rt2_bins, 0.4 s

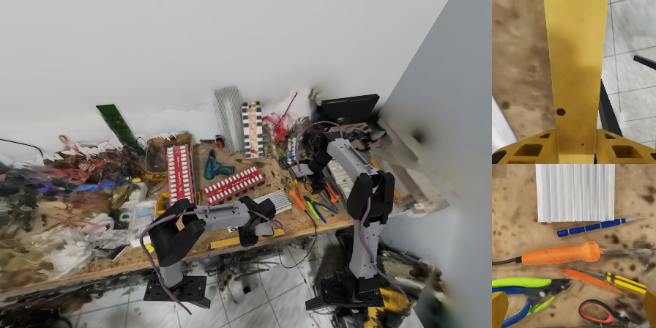R 388 -180 128, -13 31 -94, 92 39 0, 94. L 177 58 37, 0 2 -100, -98 -22 0, 23. Camera -103 52 866, 62 2 -78, 2 -100 0

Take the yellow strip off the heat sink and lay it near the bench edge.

0 128 128 128 128 128 128 0 132 129 116 128 128 128 255
